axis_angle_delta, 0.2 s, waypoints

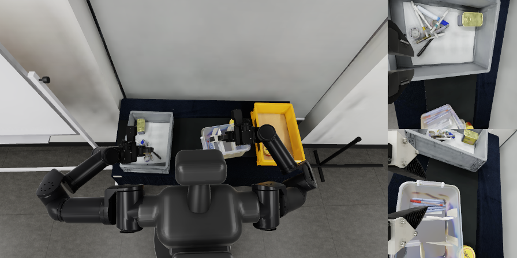R 459 -134 221, 31 35 -88, 19 -93 -31, 63. L 395 250 246, 42 -30 -85, -12 -95 28, 24. Camera -124 36 1492, 46 -3 -89, -2 -100 2

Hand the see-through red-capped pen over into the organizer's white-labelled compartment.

right position: -2.3 0.3 3.1; rotation: -0.94 -0.30 -0.15 3.1; gripper: 6.4
left position: 0.0 0.0 0.0; gripper: 2.4
